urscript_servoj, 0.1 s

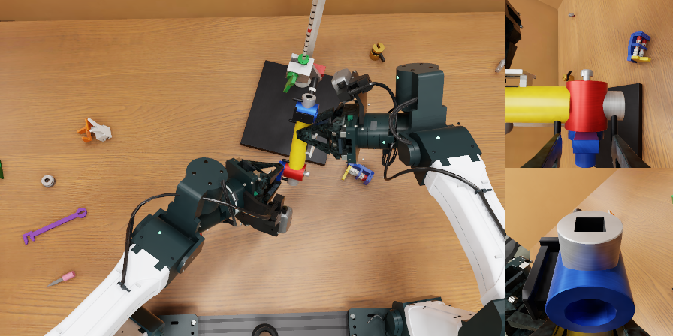R joints 8 83 64 -29 -64 -8, 317 -56 278, 18 93 -32, 76 -34 -56, 28. L joints -36 65 37 1 19 76, 260 -6 218, 49 -76 -43, -56 10 -82, 34. Camera 34 43 928, 32 -1 -95, -3 -100 0
servoj([0.1452, 1.4513, 1.1213, -0.5005, -1.1206, -0.1417]) # right
rq_move(179) # right
servoj([-0.6307, 1.1322, 0.6467, 0.0107, 0.3363, 1.3206]) # left
rq_move(163) # left

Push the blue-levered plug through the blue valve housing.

rq_move(255) # right
servoj([-0.6304, 1.1316, 0.6465, 0.0141, 0.3376, 1.3188]) # left
rq_move(173) # left
